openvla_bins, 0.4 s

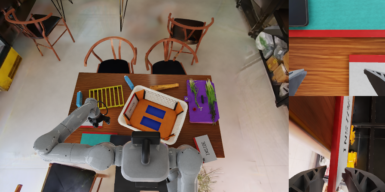R 412 456 1221, 86 -29 42, 20 -55 -81, 27. L -307 203 1286, 10 54 84, -99 1 11, 78. Camera 1305, -2 -47 -89

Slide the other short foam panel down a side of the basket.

128 128 128 128 128 128 84 75 133 121 136 119 134 255
